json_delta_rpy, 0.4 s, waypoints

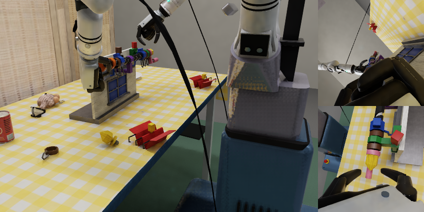R 441 -188 228, -30 50 -81, 95 17 -25, 36, tips -7 71 134, -6 129 141, -14 89 85, -32 88 81, -51 93 79. L 413 166 190, -17 -97 -16, 68 0 -73, 0, tips 13 86 127, 15 110 135, 20 86 84, 37 87 77, 55 94 72. Camera -49 878 391, 36 -86 -35, -92 -39 0

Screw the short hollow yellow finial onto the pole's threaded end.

{"right": {"position": {"x": 0.0, "y": -0.5, "z": -0.2}, "rotation": {"roll": 0.0, "pitch": 0.3, "yaw": -0.3}, "grip": 0.41, "thumb": {"thumb_x": 0.0, "thumb_y": 0.5, "thumb_z": -0.1}, "index": {"index_x": 0.0, "index_y": -0.9, "index_z": -0.2}, "middle": {"middle_x": 0.0, "middle_y": 0.0, "middle_z": -0.1}, "little": {"little_x": 0.0, "little_y": 0.0, "little_z": -0.1}}, "left": {"position": {"x": 8.6, "y": -0.7, "z": 1.5}, "rotation": {"roll": 0.9, "pitch": 7.7, "yaw": -0.7}, "grip": 0.01, "thumb": {"thumb_x": -0.5, "thumb_y": -0.6, "thumb_z": 0.5}, "index": {"index_x": 0.0, "index_y": -0.1, "index_z": -0.1}, "little": {"little_x": 0.0, "little_y": 0.0, "little_z": 0.1}}}
